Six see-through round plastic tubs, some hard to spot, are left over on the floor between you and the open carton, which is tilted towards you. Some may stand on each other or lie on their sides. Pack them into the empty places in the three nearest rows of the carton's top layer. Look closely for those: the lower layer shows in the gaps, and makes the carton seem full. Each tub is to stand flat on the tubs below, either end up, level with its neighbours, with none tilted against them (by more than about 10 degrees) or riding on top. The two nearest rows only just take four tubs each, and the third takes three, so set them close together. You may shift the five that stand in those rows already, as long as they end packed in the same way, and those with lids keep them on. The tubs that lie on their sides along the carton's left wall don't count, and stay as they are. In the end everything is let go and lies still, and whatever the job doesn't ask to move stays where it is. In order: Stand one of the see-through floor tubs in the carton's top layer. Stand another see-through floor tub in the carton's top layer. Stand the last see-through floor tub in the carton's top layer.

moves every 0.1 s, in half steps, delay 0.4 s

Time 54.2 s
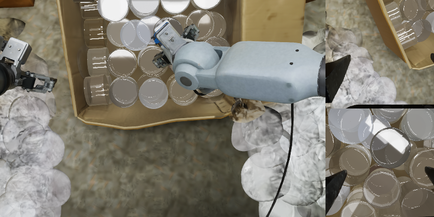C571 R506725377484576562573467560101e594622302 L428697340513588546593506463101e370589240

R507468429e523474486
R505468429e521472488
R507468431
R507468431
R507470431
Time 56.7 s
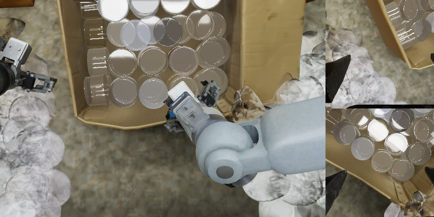C571 R513703330483577562573467560101e610610292 L428697340513588546593506463101e370589240

hold
hold
hold
hold
hold
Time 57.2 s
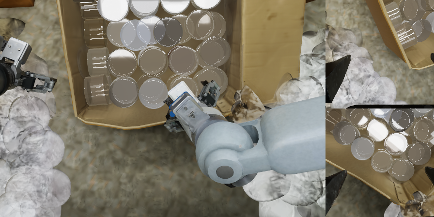C571 R513703330483577562573467560101e610610292 L428697340513588546593506463101e370589240

hold
hold
hold
hold
hold
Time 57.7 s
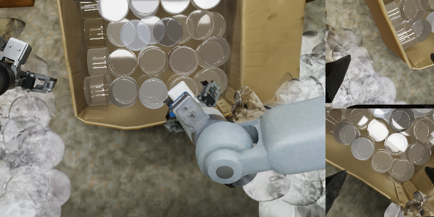C571 R513703329483577562573467560101e610610292 L428697340513588546593506463101e370589240

done
